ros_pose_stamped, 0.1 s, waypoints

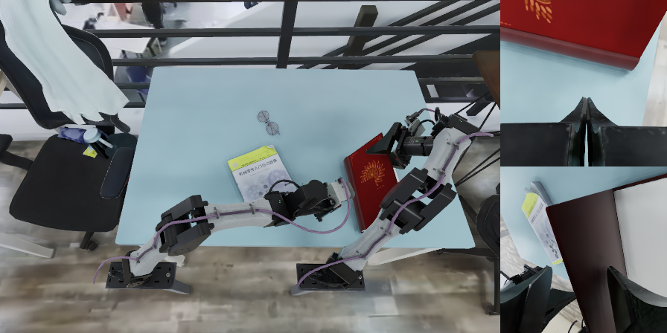R 347 -440 177, 43 56 -71, -21 -70 -68, 60. L 201 -308 118, 27 -88 -40, -96 -30 1, 0. Camera -97 -36 957, 46 0 -89, 1 -100 1
right_pose: {position: {x: 0.3472, y: -0.4400, z: 0.1769}, orientation: {x: -0.906, y: 0.180, z: -0.170, w: 0.344}}
right_gripper: {position: 0.0604}
left_pose: {position: {x: 0.2015, y: -0.3078, z: 0.1180}, orientation: {x: 0.674, y: -0.494, z: 0.440, w: 0.328}}
left_gripper: {position: 0.0000}

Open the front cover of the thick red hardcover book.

right_pose: {position: {x: 0.3553, y: -0.4558, z: 0.1972}, orientation: {x: -0.932, y: 0.146, z: -0.220, w: 0.250}}
right_gripper: {position: 0.0597}
left_pose: {position: {x: 0.1947, y: -0.2608, z: 0.1407}, orientation: {x: 0.680, y: -0.502, z: 0.432, w: 0.315}}
